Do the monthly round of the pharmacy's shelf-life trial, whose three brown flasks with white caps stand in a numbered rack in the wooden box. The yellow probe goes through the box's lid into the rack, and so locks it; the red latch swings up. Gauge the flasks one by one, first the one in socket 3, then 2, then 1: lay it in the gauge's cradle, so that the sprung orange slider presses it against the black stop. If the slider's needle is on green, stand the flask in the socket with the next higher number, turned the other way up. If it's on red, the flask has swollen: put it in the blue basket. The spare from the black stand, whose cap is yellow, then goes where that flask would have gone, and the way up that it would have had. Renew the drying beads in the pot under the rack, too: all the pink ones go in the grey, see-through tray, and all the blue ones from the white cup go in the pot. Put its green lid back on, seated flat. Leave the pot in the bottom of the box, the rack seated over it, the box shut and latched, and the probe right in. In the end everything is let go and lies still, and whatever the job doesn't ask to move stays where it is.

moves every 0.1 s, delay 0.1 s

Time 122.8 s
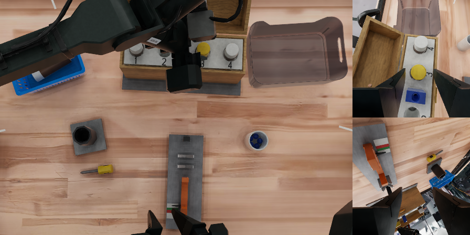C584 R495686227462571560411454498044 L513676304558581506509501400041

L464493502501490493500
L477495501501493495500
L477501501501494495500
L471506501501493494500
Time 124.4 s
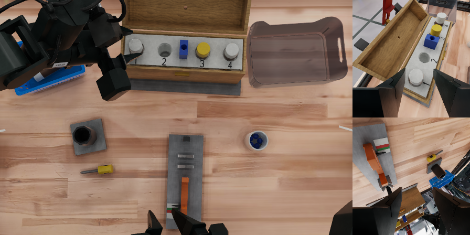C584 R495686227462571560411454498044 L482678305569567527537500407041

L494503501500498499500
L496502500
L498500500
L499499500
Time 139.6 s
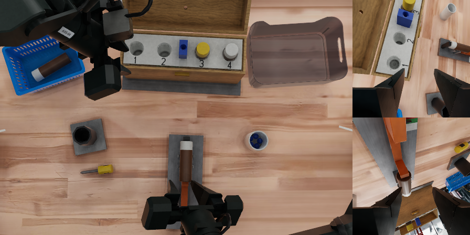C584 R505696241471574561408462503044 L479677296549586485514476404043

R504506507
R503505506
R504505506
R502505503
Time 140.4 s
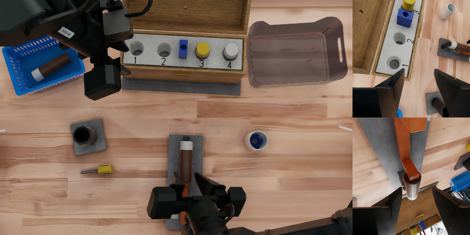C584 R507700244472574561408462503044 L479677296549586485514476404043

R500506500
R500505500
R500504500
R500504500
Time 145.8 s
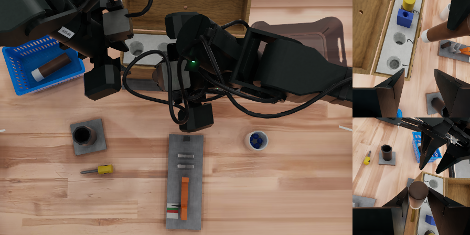C584 R494669295428569507496486599026 L479677296549586485514476404043

R506499541484509514490
R504500516493504506490
R500500502
hold
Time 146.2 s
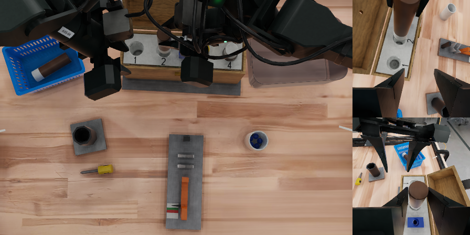C584 R495669305421561504506500600026 L479677296549586485514476404043

hold
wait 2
R499506500500500499490
R498512502499500497490
R498510501
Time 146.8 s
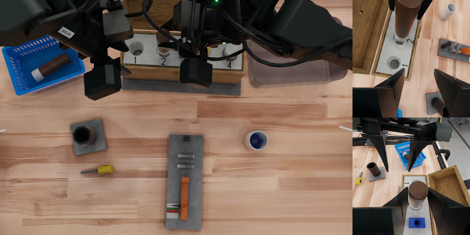C584 R495671305422562504506501600026 L479677296549586485514476404043

R499509501
R500511500
R500513500
R500510500
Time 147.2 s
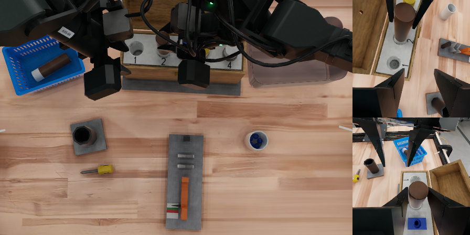C584 R495675305422563504506501600026 L479677296549586485514476404043

R499508500
R500509500
R500510500
R500511499
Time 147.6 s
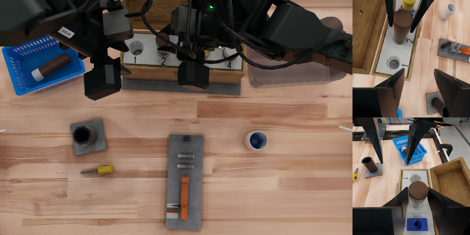C584 R495676305421562505506500600026 L479677296549586485514476404043

R500512500
R500512500
R500512499
R501511499
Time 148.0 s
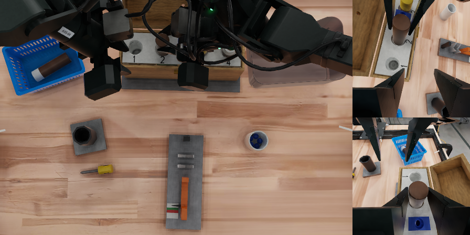C584 R494678306421561505506499600026 L479677296549586485514476404043

R501511499
R501510500
R501510499
R501509499
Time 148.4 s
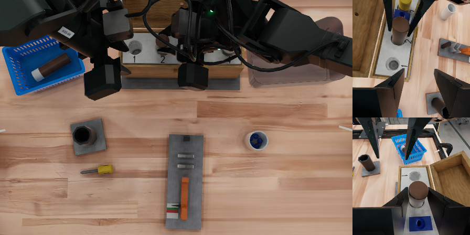C584 R494680306421561505506499600026 L479677296549586485514476404043

R501510498
R500511499
R500511499
R501512498
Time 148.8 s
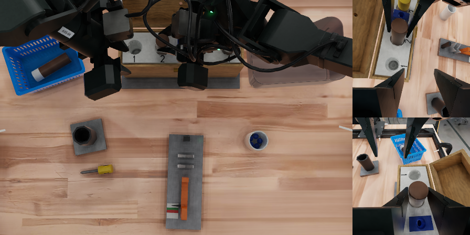C584 R494681306420560506506498600026 L479677296549586485514476404043

R501512498
R502512497
R502513497
R501514497
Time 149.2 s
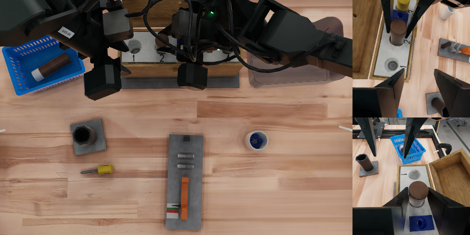C584 R494681307420559506506498600026 L479677296549586485514476404043

R501512498
R501511497499500498518
R502511497499500498518
R502511498498500498515
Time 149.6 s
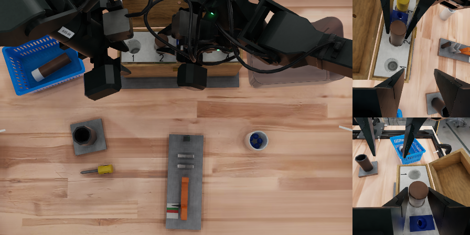C584 R494683307420560507507497600040 L479677296549586485514476404043

R501509497498499498500
R500500500500500500500
R500500500500500500500
R502505499
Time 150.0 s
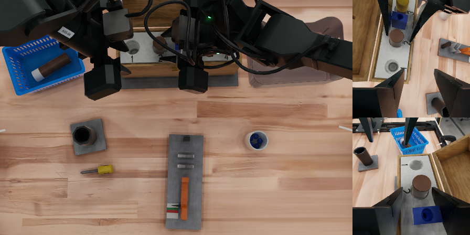C584 R495686306422562506507499600042 L479677296549586485514476404043

R501504500
hold
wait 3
R505488500
R511477500
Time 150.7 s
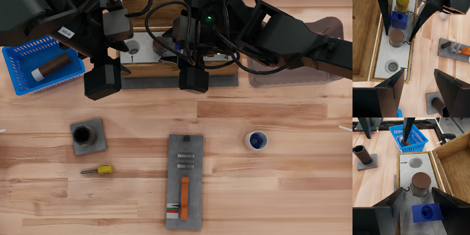C584 R496687306423564505506500600042 L479677296549586485514476404043

R514471501
R514471500
R518469504500499499500
R521466506500498498500
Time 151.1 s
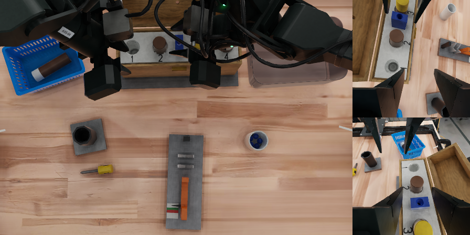C584 R502674306423564504506500600042 L479677296549586485514476404043

R524467509500497497500
R524469510500496497500
R524469512500496497492
R524469512501496497492
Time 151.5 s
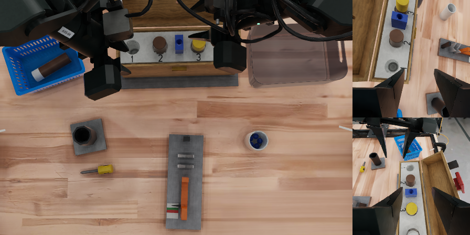C584 R511661311425566500501501600040 L479677296549586485514476404043

R515481506501498498495
R505494502
hold
hold
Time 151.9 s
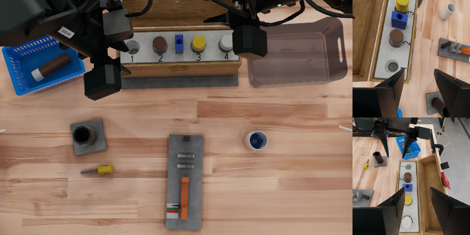C584 R514656312426567499498500600035 L479677296549586485514476404043

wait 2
L513500507505501496506
L527499514509503492506
L524499512508502493500
L523499511508502493500
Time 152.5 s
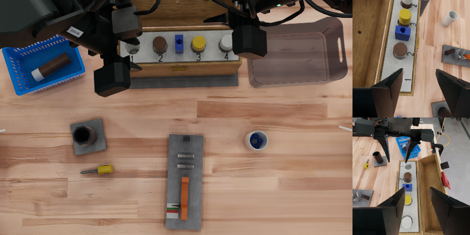C584 R514656313426567499498499600035 L487677299555583491510483402049

L524499511508502493500
L523499512508502493500
L513499506505501496500
L511500505504501497500
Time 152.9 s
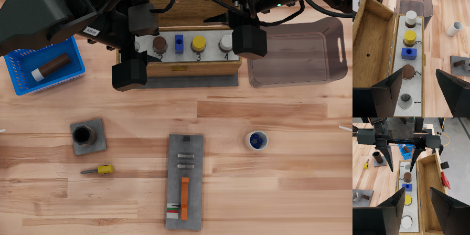C584 R514656313426567499499499600035 L495676303562579498507492401049

L511500506504501497500
L512500506504501497500
L510499505503501498500
L508500503502501498500
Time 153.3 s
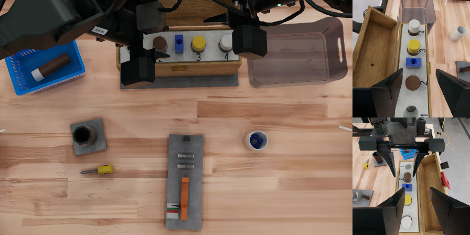C584 R514656313426567499499499600035 L499677305564577500505496400049

L506500503
L505501503502500499500
L505500502502501499500
L505499502502501498500
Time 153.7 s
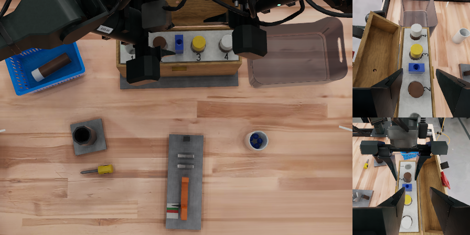C584 R514656313426568499499499600035 L501677306566575502504498400049

L504500503
L502501502
hold
hold
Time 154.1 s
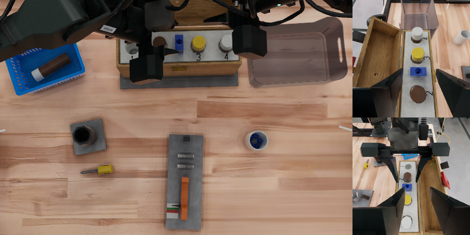C584 R514656313426568499499499600035 L502677307567574502504499400049

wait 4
L503507500
L504514500
L503516500501500500500
L502512500
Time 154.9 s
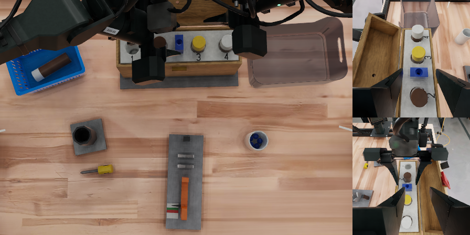C584 R514656313426568499499500600035 L503681307567574502503500400049

L501508501
L501507501
L501507501
L501506500
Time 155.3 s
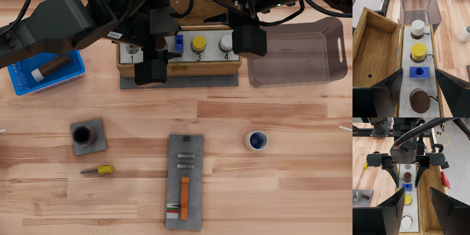C584 R514656313426568499499500600035 L504684307567574503503500400049

L501506500
L501506500
L501506500
L500504500
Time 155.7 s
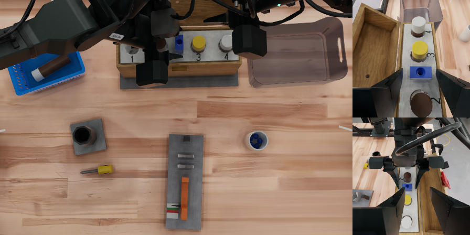C584 R514656313426568499499500600035 L504686307567574503503501400049

L500502500500500500460
L500501500500500500460
L500501500500500500463
L500501500500500500471
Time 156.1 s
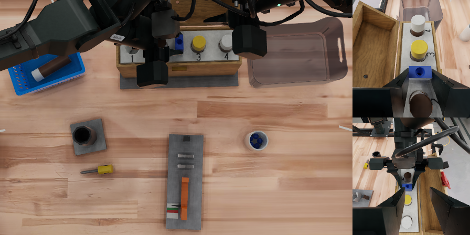C584 R514656313426568499499500600035 L504686307567574503503501400030

L499500500500500500471
L499501500499500500471
hold
hold
hold
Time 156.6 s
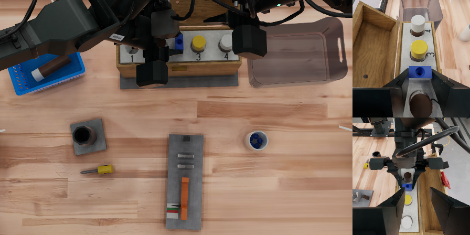C584 R514656313426568499499500600035 L504686307567574502503500400030

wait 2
L500489500
L500476500
L500468500
L500465500
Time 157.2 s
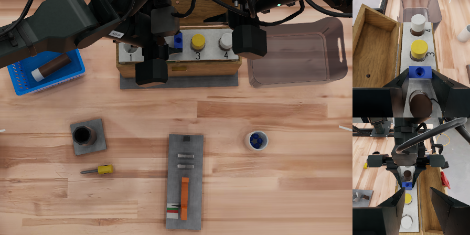C584 R514656313426568499499500600035 L504680307566575502503499400030

L500466499
L500467499
L495476486
L489487473
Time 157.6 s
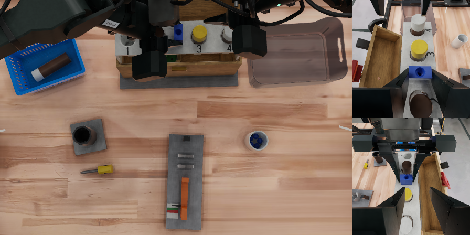C584 R514656313426568499499500600035 L503670306566575502504500400030

L486494465
L485496465
L485497467
L484498467
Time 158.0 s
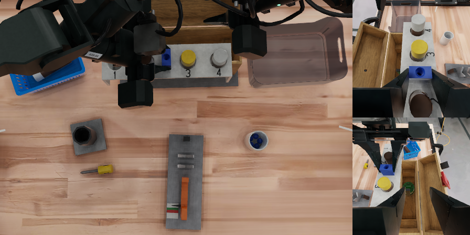C584 R514656313426568499499500600035 L497669292566575502503500400030

L484499467
L483502467
L483503468
L490501481
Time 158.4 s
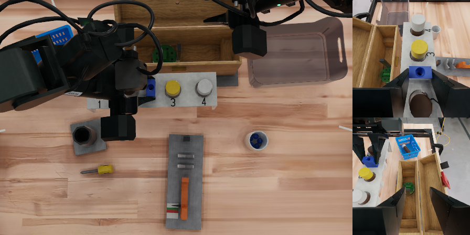C584 R514656313426568499499499600035 L490671279566575502503500400030

L491502481
L486505476
L483507468
L490503481
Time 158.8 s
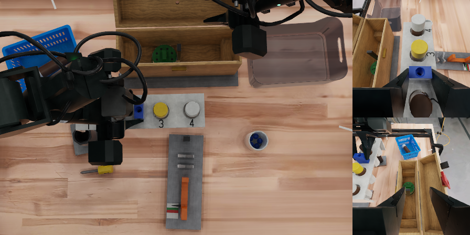C584 R514656313426568499499499600035 L485674269566575502503500400030

L490504482
L486507477
L483511470
L490506482
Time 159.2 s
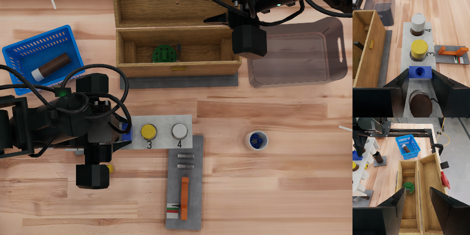C584 R514656313426568499499499600035 L479677260566575502503501400030

L490506483
L486510478
L483514471499500499490
L490507483
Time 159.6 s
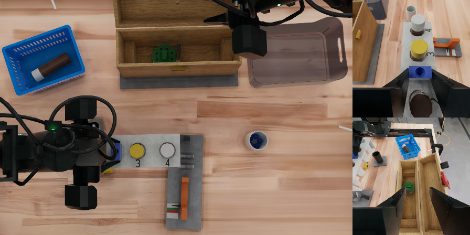C584 R514656313426568499499500600035 L473682251566575503503501400030

L491507484
L488511479
L484516472
L490509482
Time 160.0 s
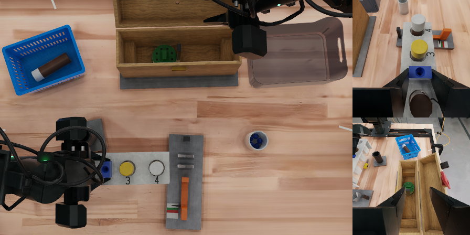C584 R514656313426568499499500600035 L468687243566575503503501400030

L492508485499500499490
L491510483
L490512481
L492509485
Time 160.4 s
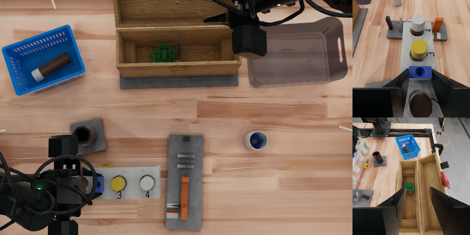C584 R514656313426568499499500600035 L464692237566575503503501400030

L494506489
L497502493
L500503497
L502506499
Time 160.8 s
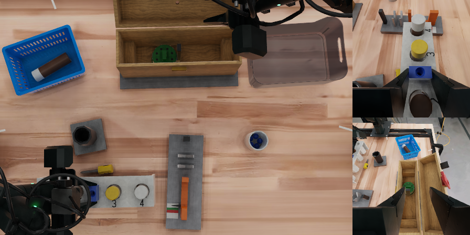C584 R514656313426568499499500600035 L462695234566575503503501400030

L502507500
L501504499
L501503499
L501503499
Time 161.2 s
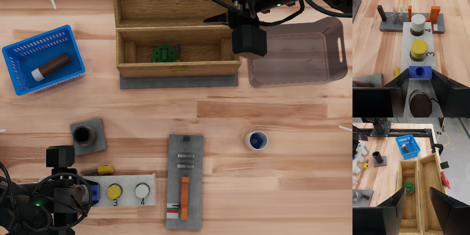C584 R514656313426568499499500600035 L462698234566575503503501400030

L502503499
L502502500
L501503500
L500502499499500500517
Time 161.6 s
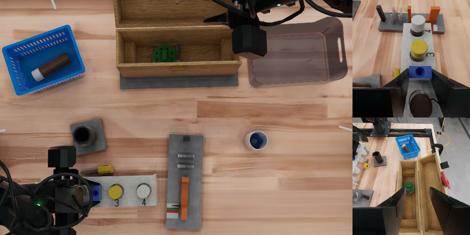C584 R514656313426568499499500600035 L463698234568574502503500400030

L499502500499500500517
L499501500500500500515
hold
L501498499
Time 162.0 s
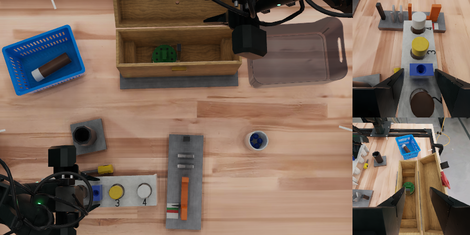C584 R514656313426568499499500600035 L463699234567574503503500400045

hold
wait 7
R497506500
R489523498
R482542496
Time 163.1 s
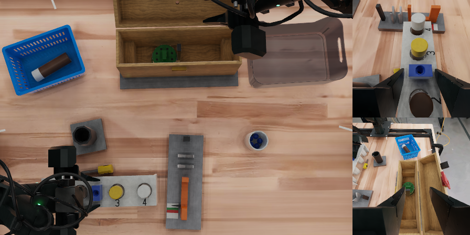C584 R513659313426567500499499600035 L463699234567574503503500400045

R477556492499499499500
R479557489
R485549488
R492533491
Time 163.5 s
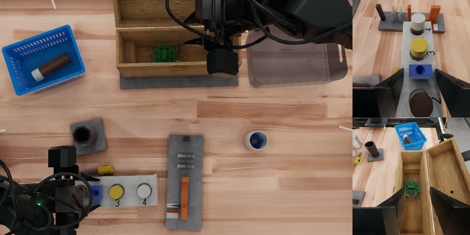C584 R505681308427568498498500600035 L463699234567574503503500400045

R497514496
R499502499
hold
hold
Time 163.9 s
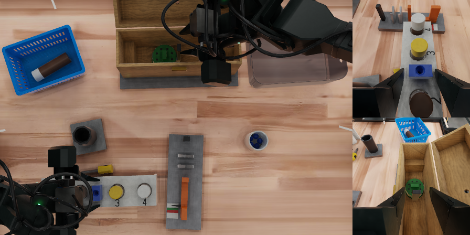C584 R505685307427568498498500600035 L463699234567574503503500400045

hold
R499503500500501500500
R498507501
R497509500499502500500
R498509500
R498508500
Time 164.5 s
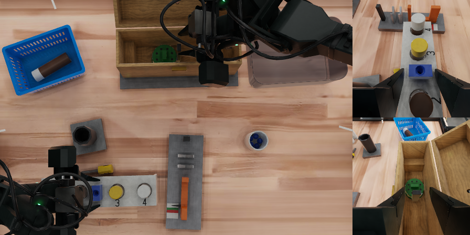C584 R504687307427568500500501600035 L463699234567574503503500400045

R499506499500501500500
R499506499
R499506500
R498505501500501500500
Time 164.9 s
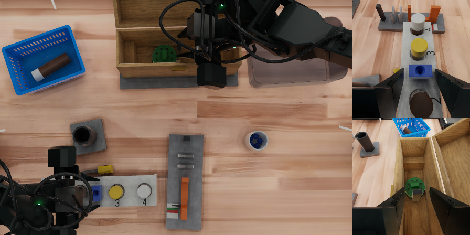C584 R503689307427568500501500600035 L463699234567574502503500400045

R499504500
R499504499
R499504499
R499505500
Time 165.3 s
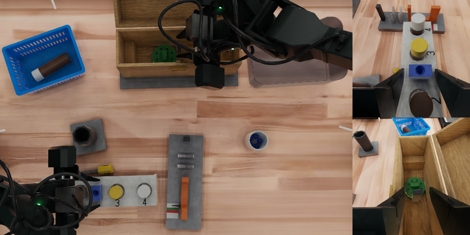C584 R503691307427568501502500600035 L463699234567574502503500400045

R499505500
R499504500
R499504500
R499505500500501500500
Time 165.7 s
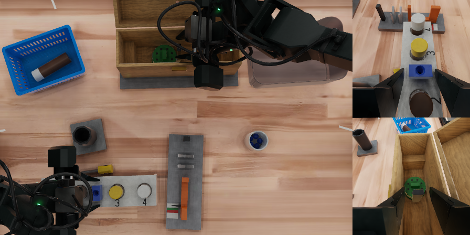C584 R503692307427568501502500600035 L463699234567574502503500400045

R499505499
R500506500
R500504499499500499466
R501504499499500499466
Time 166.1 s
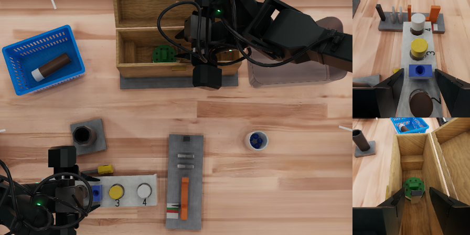C584 R502694307427568502503500600022 L463699234567574502503500400045

R500502499500500500479
R500501499500500500485
R500500500500500500485
R500500500500500500485
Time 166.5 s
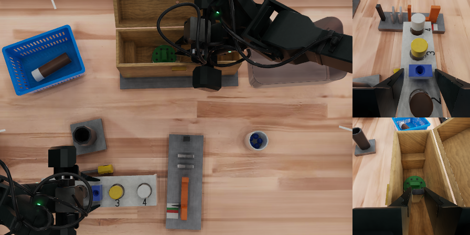C584 R502694307427568502503501600016 L463699234567574502503500400045

hold
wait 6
R500477500
R501455499
R501442500
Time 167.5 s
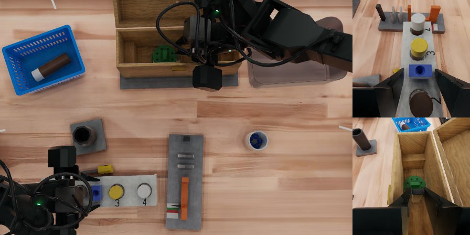C584 R502687307428569502503501600016 L463699234567574502503500400045

R501441500
R501446489500501500490
R500450478500502500490
R498456467500504501490
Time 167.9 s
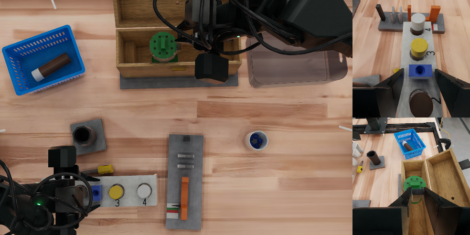C584 R502665303428569503504501600016 L463699234567574502503500400045

R499460462499506501490
R500476477500504500490
R500491492
R500499502
